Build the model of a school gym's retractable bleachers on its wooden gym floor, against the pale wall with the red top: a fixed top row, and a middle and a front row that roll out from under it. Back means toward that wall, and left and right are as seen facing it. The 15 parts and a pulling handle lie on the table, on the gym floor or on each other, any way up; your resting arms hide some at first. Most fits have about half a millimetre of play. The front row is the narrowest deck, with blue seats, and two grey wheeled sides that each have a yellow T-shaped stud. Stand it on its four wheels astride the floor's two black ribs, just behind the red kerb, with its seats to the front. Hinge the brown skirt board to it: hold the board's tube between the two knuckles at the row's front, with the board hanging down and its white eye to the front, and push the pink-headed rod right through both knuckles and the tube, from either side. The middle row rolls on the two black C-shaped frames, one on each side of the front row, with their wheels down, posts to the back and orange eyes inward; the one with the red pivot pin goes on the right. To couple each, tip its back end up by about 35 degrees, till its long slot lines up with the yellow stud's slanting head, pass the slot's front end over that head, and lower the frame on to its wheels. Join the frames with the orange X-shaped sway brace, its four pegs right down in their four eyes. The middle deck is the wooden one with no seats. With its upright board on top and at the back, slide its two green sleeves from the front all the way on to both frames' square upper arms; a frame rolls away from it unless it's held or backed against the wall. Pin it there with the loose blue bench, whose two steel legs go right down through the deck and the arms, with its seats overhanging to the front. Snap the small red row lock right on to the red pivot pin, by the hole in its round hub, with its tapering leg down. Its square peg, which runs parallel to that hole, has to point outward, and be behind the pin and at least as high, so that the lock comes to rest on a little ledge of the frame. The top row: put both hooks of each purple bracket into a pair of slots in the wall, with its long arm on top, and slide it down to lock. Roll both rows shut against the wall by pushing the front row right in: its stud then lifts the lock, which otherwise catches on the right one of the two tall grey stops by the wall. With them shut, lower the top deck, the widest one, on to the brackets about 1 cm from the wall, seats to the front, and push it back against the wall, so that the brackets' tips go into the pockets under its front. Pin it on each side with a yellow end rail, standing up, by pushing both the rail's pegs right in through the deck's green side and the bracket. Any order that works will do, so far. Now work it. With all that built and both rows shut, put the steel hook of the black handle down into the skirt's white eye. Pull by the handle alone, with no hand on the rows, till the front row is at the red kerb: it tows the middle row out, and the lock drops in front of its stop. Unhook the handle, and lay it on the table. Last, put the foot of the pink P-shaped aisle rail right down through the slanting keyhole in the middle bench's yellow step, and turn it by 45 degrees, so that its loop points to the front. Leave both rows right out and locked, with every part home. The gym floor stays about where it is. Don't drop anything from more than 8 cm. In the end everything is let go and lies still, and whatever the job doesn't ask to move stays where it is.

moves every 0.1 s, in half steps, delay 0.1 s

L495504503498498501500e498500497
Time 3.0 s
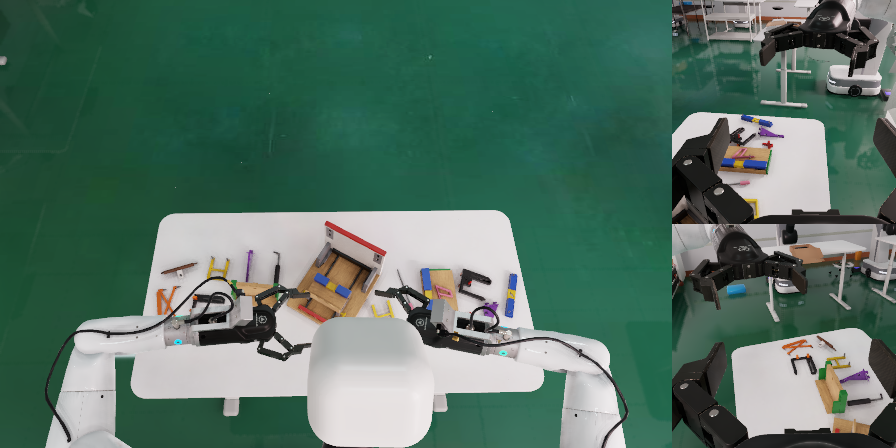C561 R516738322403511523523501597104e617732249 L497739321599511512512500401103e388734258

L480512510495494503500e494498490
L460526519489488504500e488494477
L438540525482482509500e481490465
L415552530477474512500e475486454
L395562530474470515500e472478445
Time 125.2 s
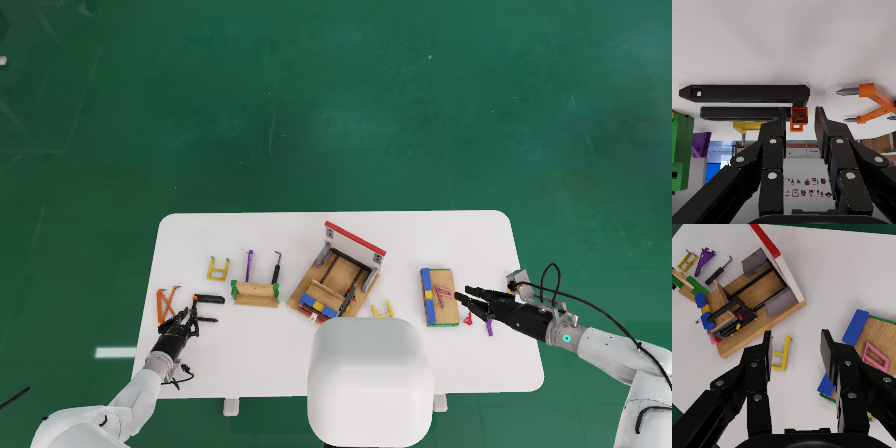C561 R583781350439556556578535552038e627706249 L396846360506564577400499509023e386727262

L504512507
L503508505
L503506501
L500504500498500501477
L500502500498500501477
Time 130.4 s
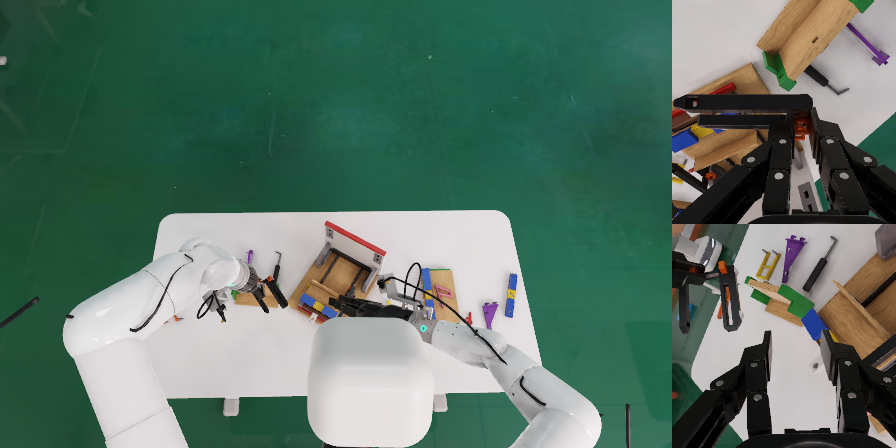C561 R499805353422546543562568540038e608730269 L456801363506596527449480584012e417678299

R426516500495498508500 L537512496500530528490
R447510497497498507500 L528510493499520517490
R457508498497500507500 L524510497501516513490
R461510498496500505500 L517512497501516513490
R460510496496498505500 L524514493499518514490
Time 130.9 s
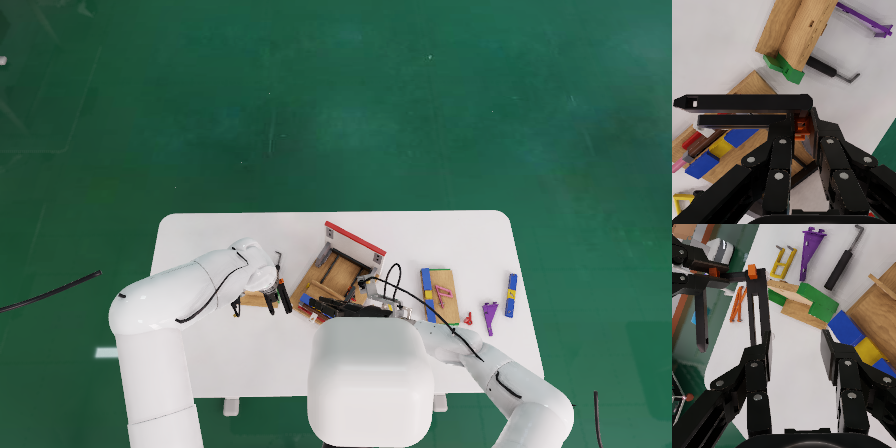C561 R486809354420543541558572537038e600736273 L463803363495596528470472591012e433677305

R467508499 L518512494500514512490
R473506498 L512508497501510509490
R477502497498500504500 L510508497500508507490
R481504500 L510508497500508507490
R480504498498500504500 L510508497500508507490
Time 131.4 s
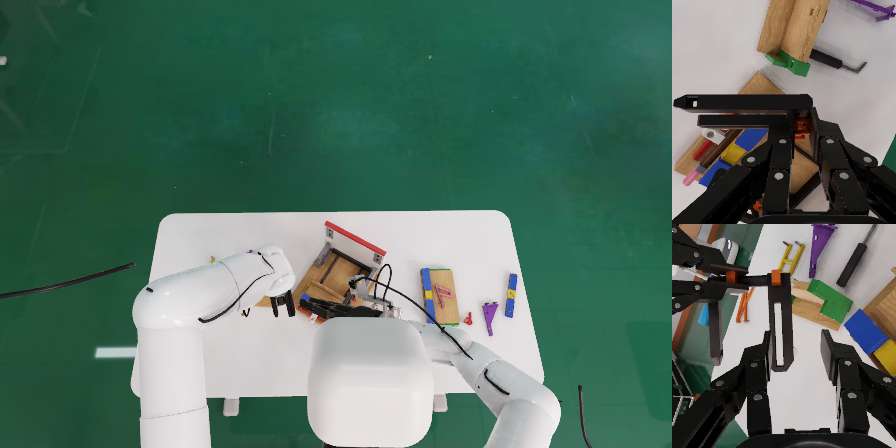C561 R482810354419542540557574536038e596739275 L466805363491595529478470593012e439677306

R480504498496498505500 L509508495499508505490
R480506498 L507508496499508505490e514512503
R485500498e487514498 L503506498500504504490
R489496497e492512495 L502506496
R494502494 L500504496
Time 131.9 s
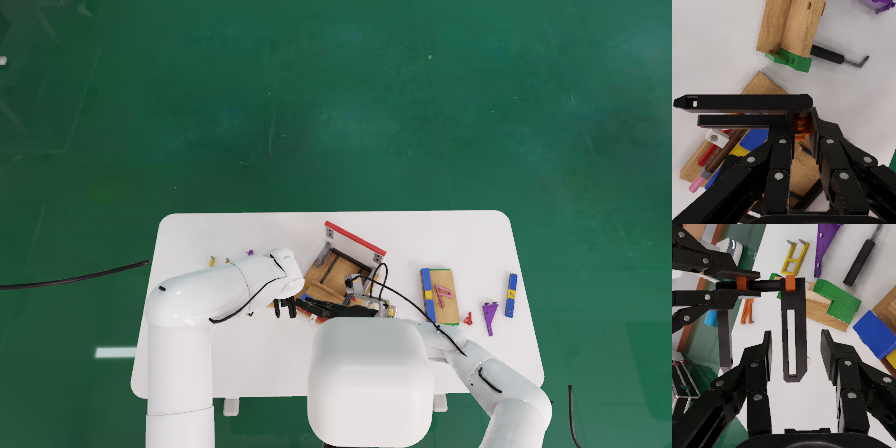C561 R479811354418542539555576535038e593741275 L468806363490595529483469594012e442679307

R494502494
R495500499
R496500498
R496500498
hold
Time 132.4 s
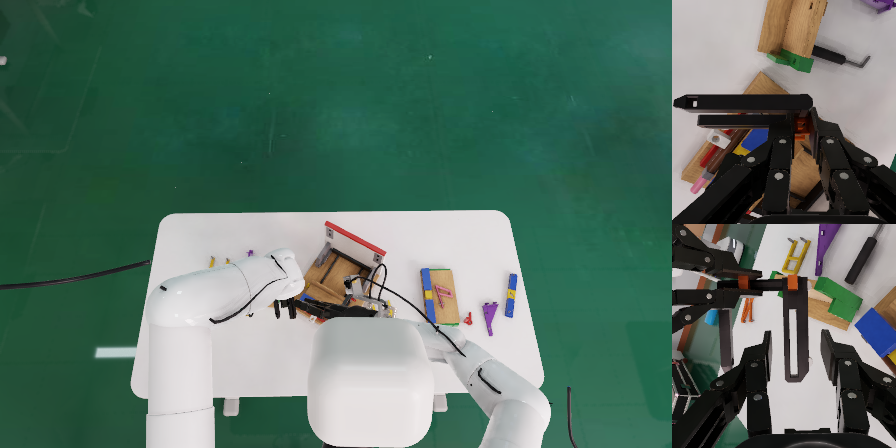C561 R478811353418541539555576535038e592742275 L468806363489595529484469594012e443679307

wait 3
R488508507501500502493
R478514513501500502493
R468514510498500501495
R469508507
R478506506
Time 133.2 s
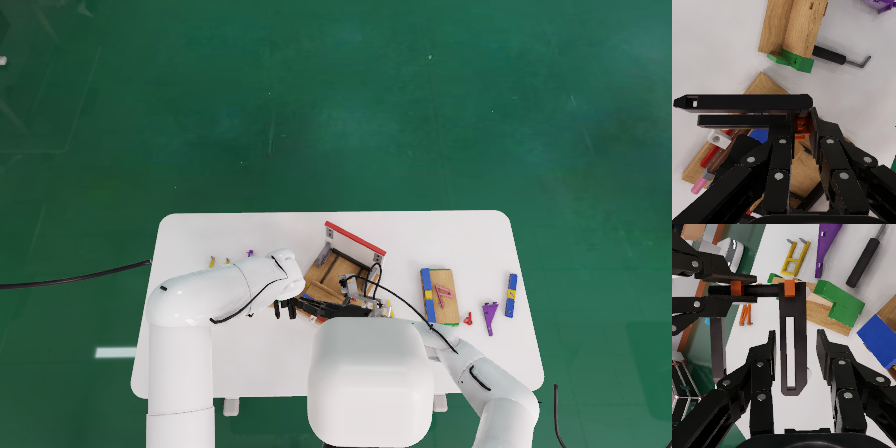C561 R474814356418541539555576535032e588744276 L468806363489595529484469594012e443679307

R484504505
R484502505
R485504506
R487502505
R487502505
